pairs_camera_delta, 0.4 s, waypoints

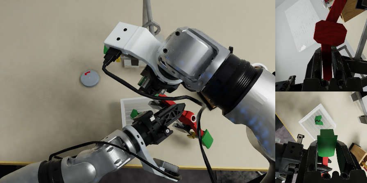R 25 -12 540, -24 24 94, 52 -79 34, 27. L 83 32 566, 78 -49 40, -37 15 92, 14. Camera 670, 0 -46 -89

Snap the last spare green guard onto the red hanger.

R: position x=+3 y=+7 z=+3 rotation rx=-1.0 ry=+0.1 rz=+1.1 grip=-27 | L: position x=+0 y=+0 z=+1 rotation rx=+0.3 ry=+0.4 rz=+0.2 grip=-14
